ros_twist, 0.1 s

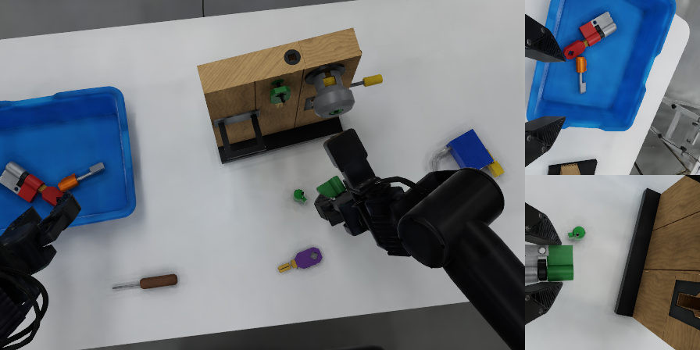R 428 -112 78, 33 16 -93, 40 -92 -1, 44. L 441 342 177, 60 -13 -79, 22 -92 32, 63. Camera 233 38 1178, 22 -2 -98, -11 -99 0

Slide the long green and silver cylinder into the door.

right_twist: {linear: {x: -0.037, y: 0.041, z: 0.003}, angular: {x: 0.17, y: 0.31, z: -0.39}}
right_gripper: {position: 0.000}
left_twist: {linear: {x: -0.028, y: -0.078, z: 0.013}, angular: {x: 0.10, y: -0.36, z: -0.40}}
left_gripper: {position: 0.066}
